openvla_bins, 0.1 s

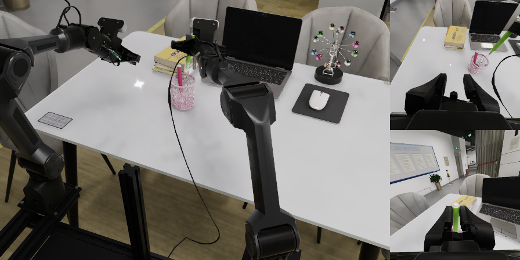R -5 -277 1206, -24 -52 82, 96 3 29, 12. L -208 -213 1186, 32 9 94, 91 26 -34, 33. Camera 789, 0 -78 -63

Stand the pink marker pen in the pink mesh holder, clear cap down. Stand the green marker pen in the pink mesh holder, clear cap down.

127 128 128 129 128 128 18 126 128 127 127 127 128 96
